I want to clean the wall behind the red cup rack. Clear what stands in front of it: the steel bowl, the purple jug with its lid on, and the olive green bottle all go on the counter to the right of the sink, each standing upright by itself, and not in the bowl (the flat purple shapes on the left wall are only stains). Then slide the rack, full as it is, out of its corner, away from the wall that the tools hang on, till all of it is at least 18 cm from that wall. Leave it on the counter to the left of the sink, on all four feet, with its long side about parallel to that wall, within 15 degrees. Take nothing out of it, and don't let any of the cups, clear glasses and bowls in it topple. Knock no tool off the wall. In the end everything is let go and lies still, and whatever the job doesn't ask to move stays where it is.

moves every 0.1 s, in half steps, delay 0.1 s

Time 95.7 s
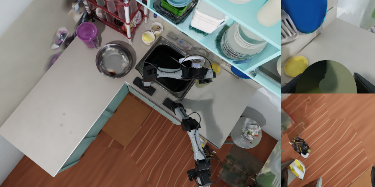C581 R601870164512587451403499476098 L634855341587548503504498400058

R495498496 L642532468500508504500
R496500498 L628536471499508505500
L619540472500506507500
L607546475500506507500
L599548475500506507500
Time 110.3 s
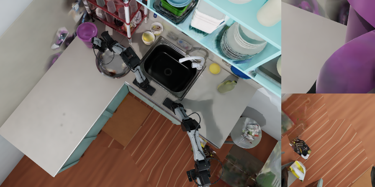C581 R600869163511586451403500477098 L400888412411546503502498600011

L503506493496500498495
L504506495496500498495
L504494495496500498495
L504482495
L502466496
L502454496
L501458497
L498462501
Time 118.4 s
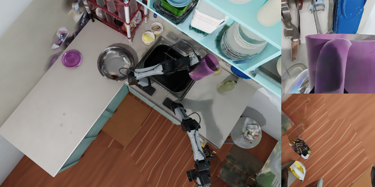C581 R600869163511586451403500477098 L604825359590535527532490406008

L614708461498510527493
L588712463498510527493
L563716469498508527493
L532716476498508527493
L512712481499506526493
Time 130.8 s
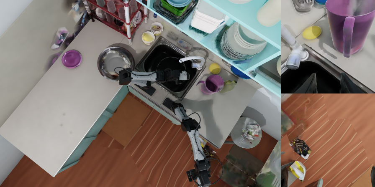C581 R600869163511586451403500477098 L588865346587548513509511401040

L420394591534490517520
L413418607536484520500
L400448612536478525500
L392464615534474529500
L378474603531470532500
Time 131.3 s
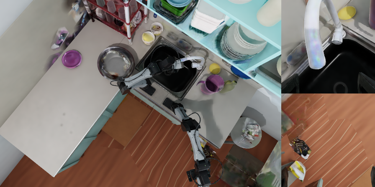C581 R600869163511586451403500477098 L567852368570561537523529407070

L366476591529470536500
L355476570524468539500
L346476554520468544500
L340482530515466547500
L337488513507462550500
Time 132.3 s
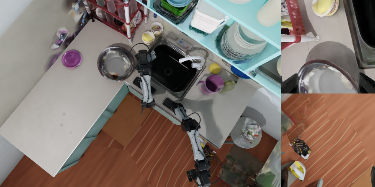C581 R600869163511586451403500477098 L501857379489578561555556438070

L405590394469454526500
L437580400469462519500
L458570411472468515500
L476552433477480509500
L487540447483484506500
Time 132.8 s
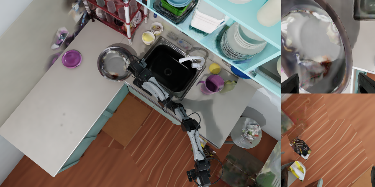C581 R600869163511586451403500477098 L484874360460584536569554452070

L497522472488496503500
L502512487494502501500
L501506495
L502504496
L503504498
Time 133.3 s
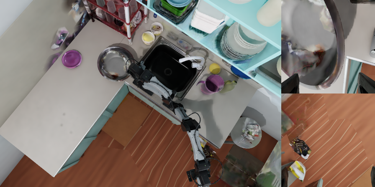C581 R600869163511586451403500477098 L482878355456585529571553453070

L503504498
L503504498
hold
hold
hold
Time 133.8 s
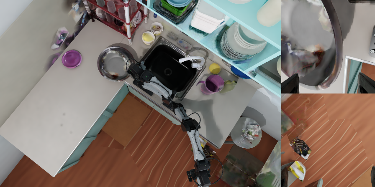C581 R600869163511586451403500477098 L482878355457585529570552452070

hold
L498518504
L492538507
L484562512
L482574516500502500500
L478576518
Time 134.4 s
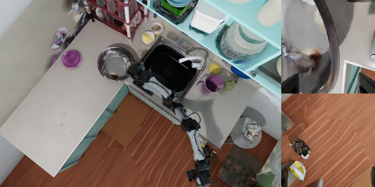C581 R600869163511586451403500477098 L481886356457586529571552452070

L476572522
L476558522
L480550517
L488530512
L497516507
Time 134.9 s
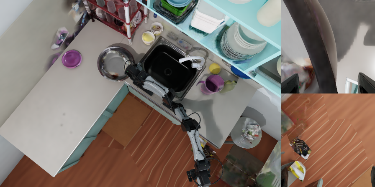C581 R600869163511586451403500477098 L476899359456585529570552452070

L498504504
L498502504
L499502505
L499502505
L500502504
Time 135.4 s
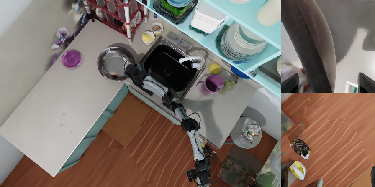C581 R600869163511586451403500477098 L475900360457585529570552451070

hold
hold
hold
hold
L501500502500500500491
L500500500500500500491
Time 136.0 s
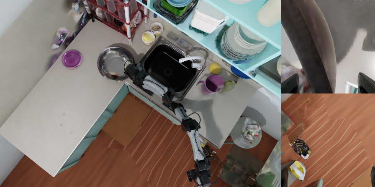C581 R600869163511586451403500477098 L475901360457586529570551451068

L499500498500498500482
L499500498500498500482
L499500498500498500482
L499500498500498500482
L499500498500500500482
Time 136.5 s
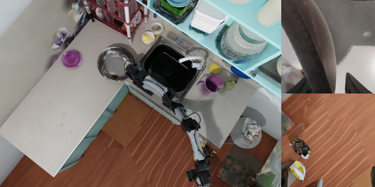C581 R600869163511586451403500477098 L475901360457586529570551451037

L499500498500500500482
L500500500500500500483
L500500500500500500487
L498498501500500500490
L498496501501500502495
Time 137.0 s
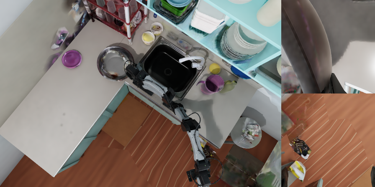C581 R600869163511586451403500477098 L475901360458586529571551451005

hold
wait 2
L500484500
L502470499
L503448498
L502430499
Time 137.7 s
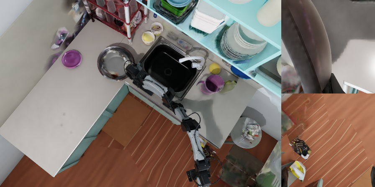C581 R600869163511586451403500477098 L476900359459587528572549451004

L495422503504502507497
L488418507506500510497
L482430513511500514498
L479442515512498516498
L482456513511498514498
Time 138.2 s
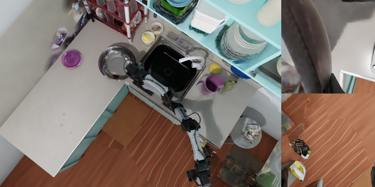C581 R600869163511586451403500477098 L479894358463590525573545448004

L482458513511498514498
L481458511511498514498
L481458511510498513498
L486462511510500513498
L489474509508498509498
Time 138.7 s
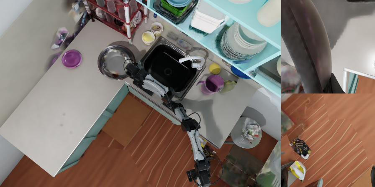C581 R600869163511586451403500477098 L478891358460588527572548449004

L495488503505500504498
L498496501
hold
hold
hold
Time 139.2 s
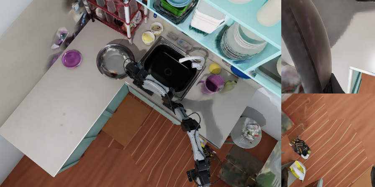C581 R600869163511586451403500477098 L477889359458586528571551451004

hold
hold
hold
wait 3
L500480500502498503498
L502460499505498509498
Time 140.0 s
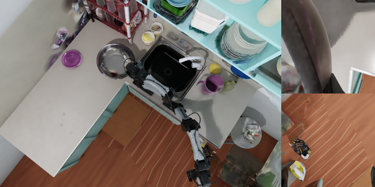C581 R600869163511586451403500477098 L477888359458586529570551451004

L504422495509498515498
L506400494512498520498
L509370492518498526498
L513352490520498530498
L524344481524498532498
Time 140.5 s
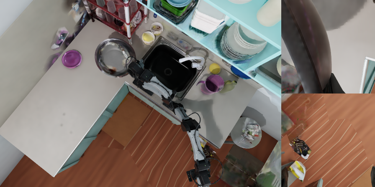C581 R600869163511586451403500477098 L478867359447576538561565456004

L532344476524498532498
L545350470526502531498
L556354473525510534498
L562392490522534524498
L562426506515550517498
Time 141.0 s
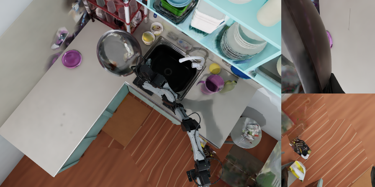C581 R600869163511586451403500477098 L487832353431550553540587470004

L554476519505560504498
L544504522499558498498
L541516522496560498498
L544518518496560498498
L545518512497560499498
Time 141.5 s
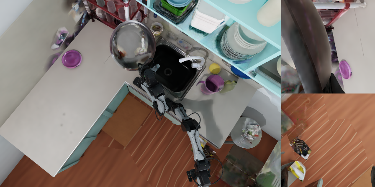C581 R600869163511586451403500477098 L499825356459542581519591463004

L544520511495560499498
L545524508495560499498
L544524506493562500498
L546526510493562500498
L546526514491560501498
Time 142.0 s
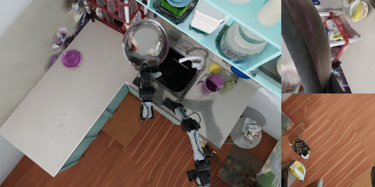C581 R600869163511586451403500477098 L509825356500540592500592460004

L552528524488558503498
L559526532488560503498
L574526537486562504498
L587530543481562507498
L600536542480560510498
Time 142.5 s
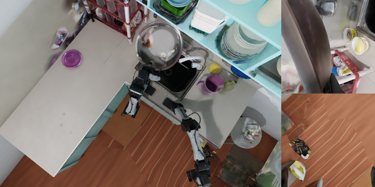C581 R600869163511586451403500477098 L520824357541539583482592465004

L612540535481562511498
L627546516484564512498
L641546501487570510498
L649550479488566512498
L643556476489550513498
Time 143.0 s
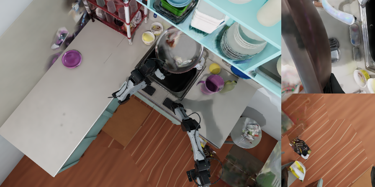C581 R600869163511586451403500477098 L545825359575543550464590477004

L639560460491544512498
L639560439492548514498
L630558409494550513498
L622556388494552513498
L610560372497552514498
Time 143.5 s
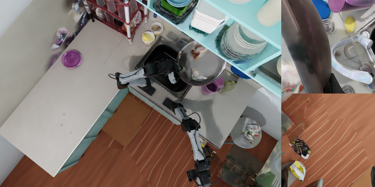C581 R600869163511586451403500477098 L575830346588546515455589493004

L599564367496550516498
L592566362500548519498
L589570357502546522498
L588570360506544525498
L589556362506544522498
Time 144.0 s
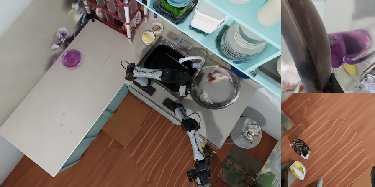C581 R600869163511586451403500477098 L597843318581557484444582511004

L595552372509540523498
L598556377510540524498
L594574384512538528498
L587592386514536531498
L564620409516532530498
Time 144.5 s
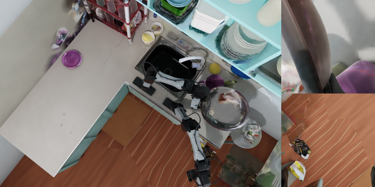C581 R600869163511586451403500477098 L619857294561573471434568532004

L546642430514530527498
L516652469512522523498
L502652492510518517498
L486632504507514515498
L472630512507510519498
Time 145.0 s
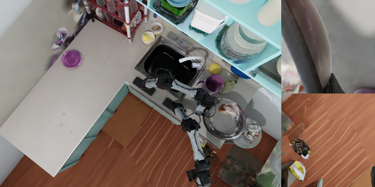C581 R600869163511586451403500477098 L629883285547583470432556547004

L472616512507506519498
L475600508505504516498
L474582504502504515498
L475572501501504513498
L473558502500502512498
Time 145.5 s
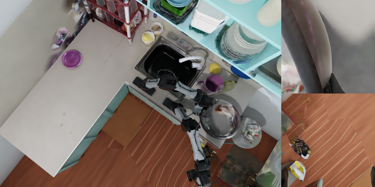C581 R600869163511586451403500477098 L628897286544585471431553550004

L473552502501502513498
L471544502501502513498
L473540502501502513498
L473538502501502513498
L473538502501502513498
